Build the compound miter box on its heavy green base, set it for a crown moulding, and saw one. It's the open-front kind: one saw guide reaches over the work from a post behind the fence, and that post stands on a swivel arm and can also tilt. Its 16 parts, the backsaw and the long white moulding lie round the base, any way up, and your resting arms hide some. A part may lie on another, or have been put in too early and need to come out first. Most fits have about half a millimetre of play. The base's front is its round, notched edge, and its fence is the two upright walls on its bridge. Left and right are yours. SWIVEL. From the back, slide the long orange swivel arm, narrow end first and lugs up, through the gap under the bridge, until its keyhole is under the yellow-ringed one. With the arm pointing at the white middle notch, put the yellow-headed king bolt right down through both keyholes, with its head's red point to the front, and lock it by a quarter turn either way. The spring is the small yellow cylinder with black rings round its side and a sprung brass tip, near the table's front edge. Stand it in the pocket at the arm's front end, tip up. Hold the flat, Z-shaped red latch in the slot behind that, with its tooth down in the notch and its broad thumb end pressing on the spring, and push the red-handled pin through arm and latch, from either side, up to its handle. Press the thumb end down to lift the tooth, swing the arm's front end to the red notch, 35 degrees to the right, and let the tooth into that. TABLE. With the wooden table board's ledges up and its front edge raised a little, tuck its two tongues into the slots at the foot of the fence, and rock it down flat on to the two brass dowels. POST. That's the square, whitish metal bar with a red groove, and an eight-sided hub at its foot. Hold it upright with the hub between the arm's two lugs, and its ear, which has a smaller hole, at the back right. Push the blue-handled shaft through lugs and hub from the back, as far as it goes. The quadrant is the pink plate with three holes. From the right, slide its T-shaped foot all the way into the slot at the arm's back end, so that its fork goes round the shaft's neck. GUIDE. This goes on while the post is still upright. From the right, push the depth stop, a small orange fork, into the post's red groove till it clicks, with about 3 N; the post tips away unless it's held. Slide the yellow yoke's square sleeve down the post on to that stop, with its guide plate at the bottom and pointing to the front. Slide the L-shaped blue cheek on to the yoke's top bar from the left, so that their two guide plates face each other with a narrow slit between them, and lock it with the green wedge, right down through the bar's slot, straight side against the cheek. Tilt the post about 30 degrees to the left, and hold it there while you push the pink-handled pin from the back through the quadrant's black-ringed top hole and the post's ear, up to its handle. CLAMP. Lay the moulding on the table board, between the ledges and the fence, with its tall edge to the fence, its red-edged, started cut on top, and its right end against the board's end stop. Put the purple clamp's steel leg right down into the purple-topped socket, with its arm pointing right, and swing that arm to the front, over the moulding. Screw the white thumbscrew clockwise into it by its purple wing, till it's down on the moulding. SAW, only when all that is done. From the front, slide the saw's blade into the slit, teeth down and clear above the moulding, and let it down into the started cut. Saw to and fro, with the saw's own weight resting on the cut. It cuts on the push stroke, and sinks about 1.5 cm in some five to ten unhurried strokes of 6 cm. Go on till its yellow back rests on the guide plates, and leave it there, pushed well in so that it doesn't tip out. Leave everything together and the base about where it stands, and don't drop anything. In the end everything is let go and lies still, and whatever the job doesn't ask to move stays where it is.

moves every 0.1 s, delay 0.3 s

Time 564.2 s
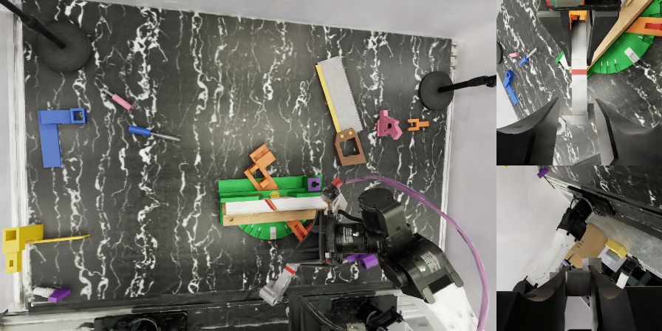C601 R544638190422562487558562448018 L547627179509558581561561449035

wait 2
L498491504499497497500
L496483509498493495500
L491478517497489491507
L486481523496485489507
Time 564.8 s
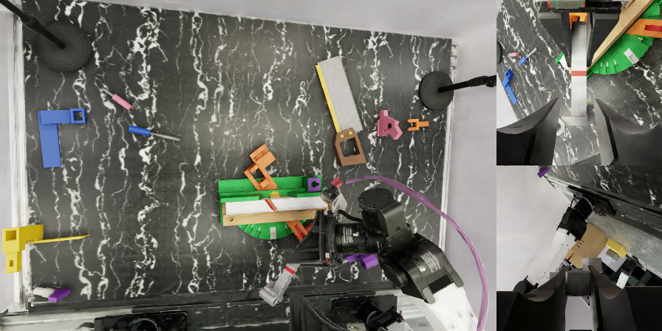C601 R544638190422562487558562448018 L547627179509558581562561450035

L480490526495484491505
L481494524494485491500
L484497521493487491500
L486499520493487490500
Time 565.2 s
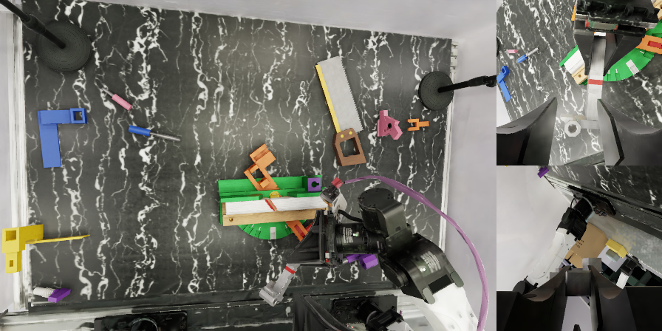C601 R544638191422562487558562448018 L545618186506557582574553458041

L486500520493487489500
L486500520493487488500
L485500523493485487500
L483499526493484485500
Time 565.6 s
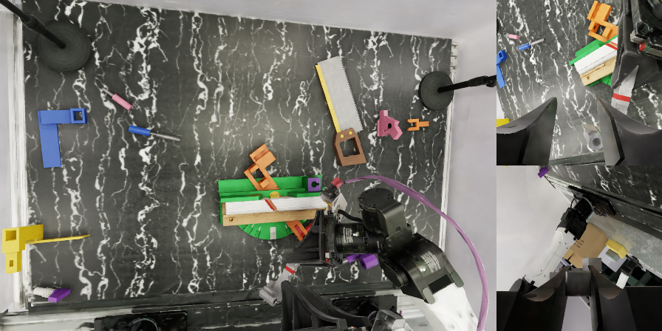C601 R544638191422562487558563448018 L539614194499558581584545469041

L481500529494482484500
L480502531494481484500
L480504532494480483500
L482506534494480482500
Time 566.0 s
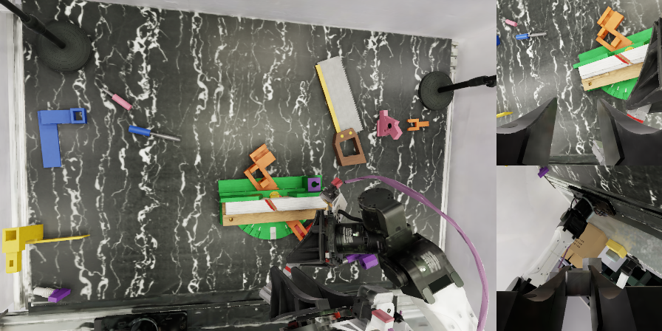C601 R544638191422562487558563448018 L533612203492561579593533484041

L481510535494480483500
L481511535494480483500
L490511523495486487500
L490513523495487487500
